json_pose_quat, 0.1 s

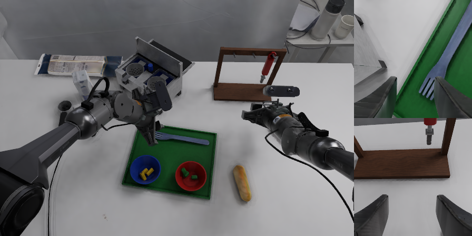R 479 -267 90, 79 5 -61, -1 -100 -9, 49. L 439 39 84, 35 -38 -86, -92 -32 -23, 36. Camera 39 -18 722, 54 0 -84, 0 -100 0
{"right": {"position": [0.479, -0.267, 0.090], "rotation": [0.040, -0.896, 0.024, -0.442], "gripper": 0.049}, "left": {"position": [0.439, 0.039, 0.084], "rotation": [0.048, 0.767, -0.583, 0.264], "gripper": 0.036}}

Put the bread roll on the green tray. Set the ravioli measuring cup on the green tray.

{"right": {"position": [0.393, -0.239, 0.073], "rotation": [0.055, -0.950, 0.009, -0.306], "gripper": 0.050}, "left": {"position": [0.438, 0.101, 0.099], "rotation": [-0.021, 0.814, -0.434, 0.385]}}
